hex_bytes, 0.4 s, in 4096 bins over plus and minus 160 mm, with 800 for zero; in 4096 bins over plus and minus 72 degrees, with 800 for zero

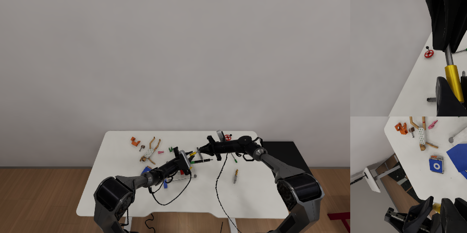R 128 728 416, -81 55 20, 43 79 -45, 6. L 73 744 397, 75 25 61, 42 53 -74, 17. Camera 1019, -1 75 67, 100 2 0

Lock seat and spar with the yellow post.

800800800800800800C368058098038028037F8FFF
